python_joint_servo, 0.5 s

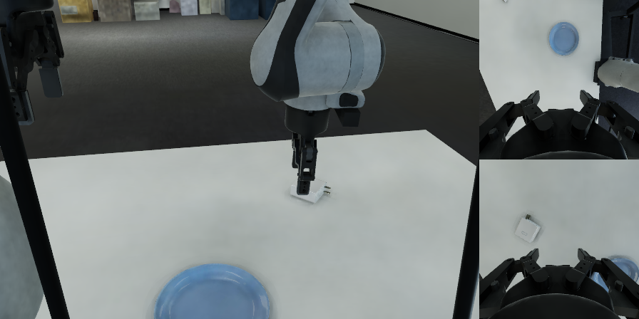R joints 23 14 -7 -138 5 153 62, 486 -123 107, 2 1 -100, -99 10 -2, 85. L joints 0 -40 -1 -154 0 113 45, 324 245 330, -3 1 -100, -100 2 3, 85. Camera -131 41 499, 87 -7 -49, -8 -100 0
right.servo_j([0.393, 0.240, -0.129, -2.415, 0.079, 2.678, 1.085])
right.gripper.move(0.085)
left.servo_j([-0.006, -0.703, -0.017, -2.694, 0.004, 1.964, 0.789])
left.gripper.move(0.085)

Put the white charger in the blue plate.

right.servo_j([0.356, 0.482, -0.219, -2.074, 0.185, 2.538, 1.431])
